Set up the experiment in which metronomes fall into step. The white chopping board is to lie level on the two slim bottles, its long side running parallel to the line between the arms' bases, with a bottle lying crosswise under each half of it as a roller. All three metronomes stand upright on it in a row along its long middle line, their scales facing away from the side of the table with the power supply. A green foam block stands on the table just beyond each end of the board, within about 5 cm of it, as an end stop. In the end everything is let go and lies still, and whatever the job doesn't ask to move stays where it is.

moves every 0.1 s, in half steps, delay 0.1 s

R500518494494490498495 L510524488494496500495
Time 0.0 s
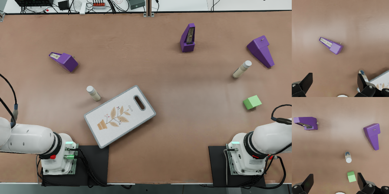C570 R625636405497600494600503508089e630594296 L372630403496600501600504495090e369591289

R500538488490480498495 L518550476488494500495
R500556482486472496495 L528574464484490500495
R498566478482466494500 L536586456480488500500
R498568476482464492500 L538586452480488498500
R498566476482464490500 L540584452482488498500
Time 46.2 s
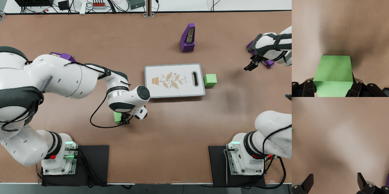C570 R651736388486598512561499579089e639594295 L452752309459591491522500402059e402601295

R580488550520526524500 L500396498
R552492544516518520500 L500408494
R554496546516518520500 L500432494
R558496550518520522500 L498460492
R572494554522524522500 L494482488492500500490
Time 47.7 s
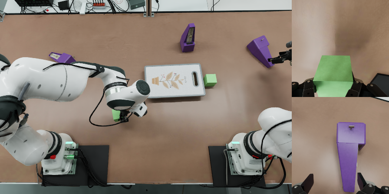C570 R689733401475584548588499548089e658599298 L452739309459591490522500402059e396596288

R518494536512506508500
R516494534512506508500
R516492534514506508500
R516492534514506508500
R512492532512504506500
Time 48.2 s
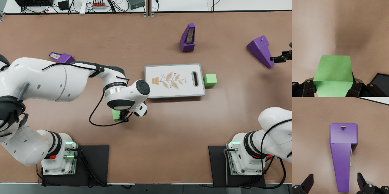C570 R693733403475582552590500544089e660600299 L452739309459591491522500402059e396596288

R506494530510502506500e508508514
R500494528508500506500
R498494528508500506500
R494492528508498506500
R492492528508498506500
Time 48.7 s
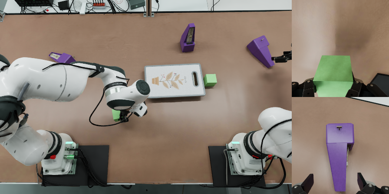C570 R695733403475581554591500542089e661601299 L452739309459591491522500402059e396596288

R494494524506498504500
R498498516
R500500508
hold
hold
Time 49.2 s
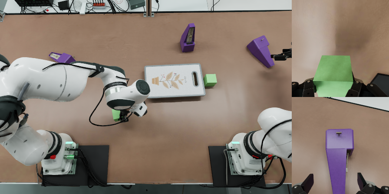C570 R694732407473579556590500543089e662601301 L452739309459591490522500402059e396596288

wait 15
R492522514 L506500510
R484546532 L510500522500502500490
R476570548 L516500532
R482570550 L516500532500504500490
R484580560 L520500544500506502490
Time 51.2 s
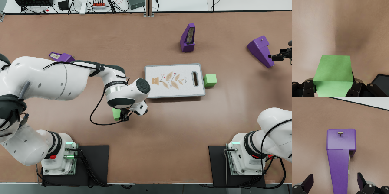C570 R691735408473579555590501544089e663603303 L453739311459591490522499403059e396597289

R488584568 L522500556502508502490
R492584570 L526500564502508502490
R492578566 L532500578502508502490
R494570560 L536500588500510502490
R500552546 L542500596500510502490
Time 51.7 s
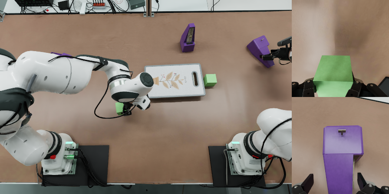C570 R687747417472579555590501544089e669611311 L457739320459591492519500402059e399599294

R504536534 L544500602500510502490
R508522524 L544502602500510502490
R508516518 L544502604500510502490
R506514516 L544502604500508502490
R504514514 L546502604500508502490
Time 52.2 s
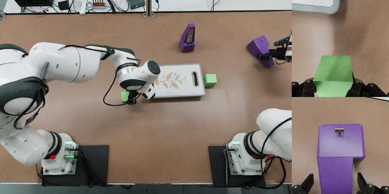C570 R687751420472579555590501544089e672615314 L464738337458591494513500401059e404605301

R502514514500502498460 L546502604500508500490
R500514510500502500460 L546502604500510500490
R500510508500500500460 L546508604500510500490
R500504504500500500460 L544516602500510502490
R500504500500500500460 L540536594502508502490
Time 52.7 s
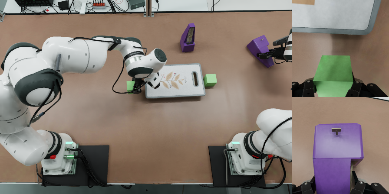C570 R687752422473579556590500543068e672617315 L471739353458591496508499400059e409613309

R500504498500500500460 L538552584502506502490
R500504498500500500460 L528546560
R500482496 L520544538
R502466494 L514536524
R502458494 L510524518
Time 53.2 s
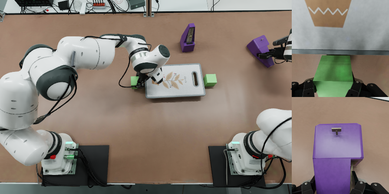C570 R687752422473579556590500543068e672617315 L475748364458591496505499400059e414623316

R502446494 L508514516
R502436494 L508508518
R502430494 L508504518
R500426492 L508504518
R496430490 L508504518
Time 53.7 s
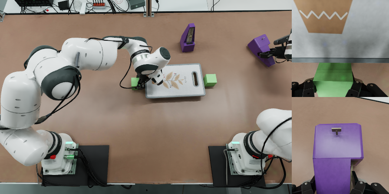C570 R688750423474578557591499542068e672616315 L475752363457590496505498400059e416625317

R492434486 L508506518
R490436482 L508506518
R490438478 L510506518
R490444476 L510504518
R490450476 L510504518
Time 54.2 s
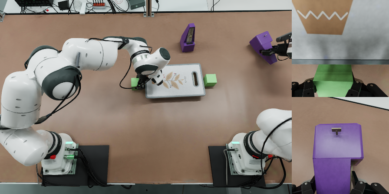C570 R689745424475578558591499542068e670614314 L475752363457590496505498400059e416626318

R490456474494498502490 L510504518
R492460474494498502490 L510502518
R492462474 L508504516
R492460476 L506504510
R494460480 L502504504
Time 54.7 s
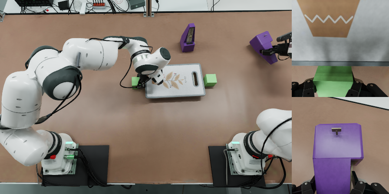C570 R688745423473578556590500543068e669613313 L476752365457590498504500400059e416626318

R500458490 L502502502
R504462498
R506472504
R504486506
R504500506
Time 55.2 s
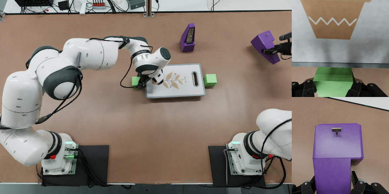C570 R687739421473579555590501543068e666609310 L476753366457590499504500400059e416627318

R504510504
R504510504
R502510506
R502508508
R502508508
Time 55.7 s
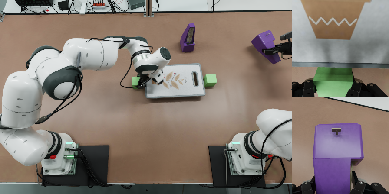C570 R688739420474579555590500543068e665608310 L476753366457590499504500400059e416627318

R502508508
R502506508
R504504510
R504500510
R504498508
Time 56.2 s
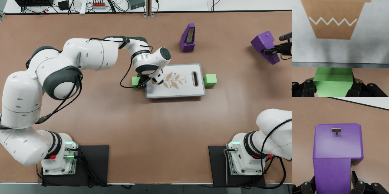C570 R687740420473579555590501543068e666609310 L476753366457590499504500400059e416627318

R502498506
hold
hold
hold
hold
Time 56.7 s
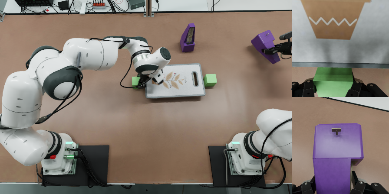C570 R688740421473579555590501543068e666609311 L476753366457590499504500400059e416627318

R484498492492506496490 L500500498500500500525
R468494486484512494490 L500498500500500500525
R442488476470522490490 L500498500500500500525
R420482464460528488490 L498498498500500500519
R408470452456534486490 L506466500500498502507
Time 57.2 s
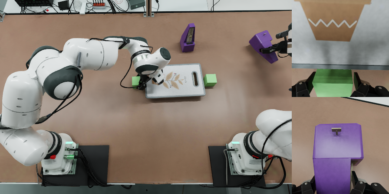C570 R684741422478584550592502539068e662609312 L477753366458591498504500400080e416627318

R406456442458536484490 L516436504
R436456444470530488490 L516434504
R444456442474530490490 L498418508500488500500
R450460438474532494490 L476408510500478498500
R456468438474532496490 L464410510498472498500
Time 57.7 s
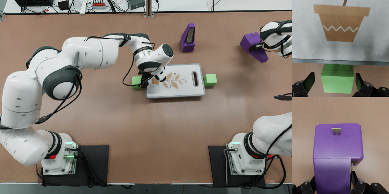C570 R667738419492594532597501523068e645603313 L480747368458591499507502400084e416626318

R440466440474534498490 L440418510496466496506
R430462440474534498490 L422432510496460496506
R432462442476534498490 L418450504496462496506
R428460442478534500490 L410460500496462496500
R426460440478536500490 L410466498498462496500
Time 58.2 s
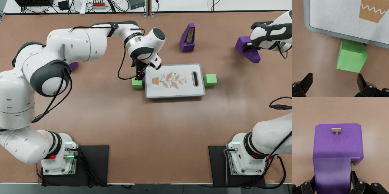C570 R654736413498598518600501505068e637600310 L471736374462592491528502404090e409620318

R428460440480536500490 L414468498500462496500
R426458440482538500490 L414468500500462494500
R424458444484538500490 L414466500500460494500
R424458444486538500490 L414466500500460494500
R422458444488540502490 L412468502502460494500
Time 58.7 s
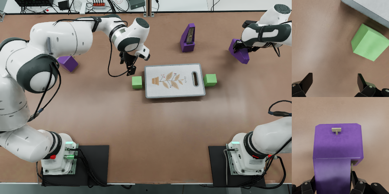C570 R636732407500600505598501482068e632598306 L455733379468593482551501414090e400613318

R420458444490540502490 L414472502502460494500
R420458442490540502490 L416474500502460494500
R420458440490538500490 L416476500502460494500
R420460438492538500490 L418478500502460494500
R420460440492538500490 L420480502502460494500
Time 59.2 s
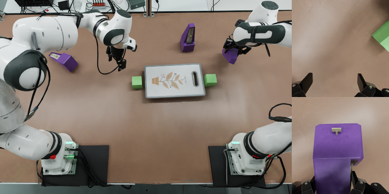C570 R621728402499600500593501462068e628596302 L441731383474594478569502427090e393609316

R420460440492538502490 L420482502500460494500
R420460438492538502490 L420482502500458494500
R420460440492540504490 L422484502500458494500
R418460440492540506490 L424484502500458496500
R416462440490542510490 L424484502500460496500
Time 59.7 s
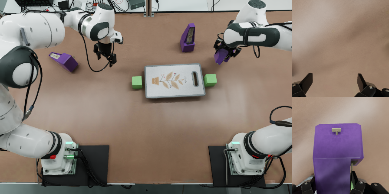C570 R604724397498600497583500444068e626595298 L426731388481594473584502446090e387607316

R414462440490542510490 L426482504500460496500
R414462440488540512490 L426482504500458496500
R414460442488540514490 L426482506500458496500
R416460444486540516490 L428482506500458496500
R416458446486540518490 L426484506498458494500
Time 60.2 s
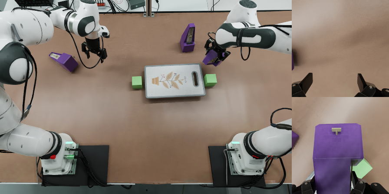C570 R586720390491599493568501427068e624594295 L411730393487594470595502468090e382606316

R416458448484540522490 L424484508498456494500
R424460454484536520490 L432482506498460496500
R424458454484536524490 L430482510496458496500
R420458454482538526490 L430482512494456496500
R414456452482538532490 L426480516492452494500
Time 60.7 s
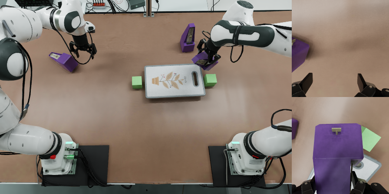C570 R571717384477597488552502414068e622593293 L396731397495594467600502492090e376606318

R410456450480540536490 L422482520490452494500
R412456450480538540490 L420484526488450494500
R416458450482538542490 L422488530488450492500
R424460450484536546490 L424494532486452492500
R428462452488534548490 L426496534486452490500
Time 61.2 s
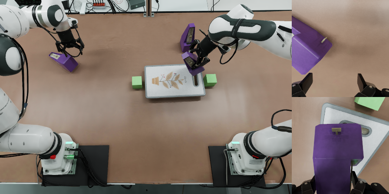C570 R552712379452586485531501405068e622593293 L379729401507593463598502522090e370608321

R436466456490532548490 L426498536484452490500
R440468460492532548490 L426498538484452488500
R442480462492532548490 L426498540484452486500
R442492464494532548490 L426500542484452486500
R458524470496524536490 L426500542484452484500
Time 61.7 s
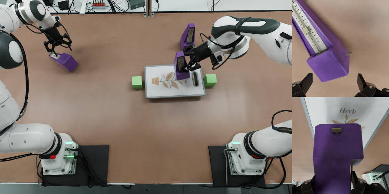C570 R537709373425565491513501401068e621593292 L362731406522589460587501550090e362615328

R472554478496518524490 L426500544486452484500
R488558490496512514490 L426500546486454482500
R494548500496510508490 L430498544486456482500
R498528504498508506490 L452494538490468484500
R498512508500508504490 L460494536492472486500
